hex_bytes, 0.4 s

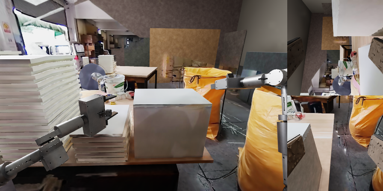R 411 189 707, -5 35 94, 100 -1 5, 78. L -143 253 602, 50 0 87, 0 100 -1, 78. Base. Camera 565, 0 32 95, 100 0 0

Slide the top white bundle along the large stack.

8008008008008008000108008008008008008000018FC813800
